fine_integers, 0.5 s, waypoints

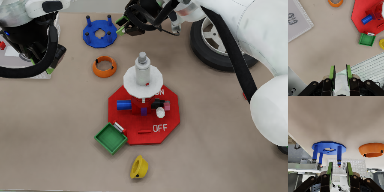R 645 82 72, -4 71 -71, -100 -6 -1, 29. L 366 211 284, 0 0 -100, -45 -89 0, 23. Camera -13 -8 861, 47 2 -88, 2 -100 -1
64496,8165,7237,-18150,17119,7471,2902,36570,21097,28436,30532,-7211,33,2288

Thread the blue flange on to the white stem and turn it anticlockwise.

64404,11690,3895,-18153,17106,7461,3022,36580,21103,28463,30528,-7200,34,2324
